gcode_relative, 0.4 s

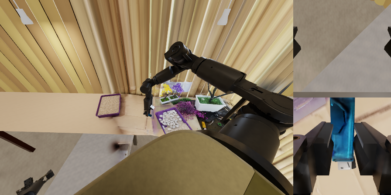R 568 -375 81, 1 0 -100, -44 90 0, 19. L 593 426 8, 73 4 -69, 3 -100 -2, 77. Base. Head -34 41. Camera 103 -34 795, 61 -43 -67, -58 -82 0

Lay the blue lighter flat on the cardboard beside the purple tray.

T1 G91 G1 X-0.7 Y-2.2 Z-15.3 A-0.1 B0.1 C-0.3 S14.3
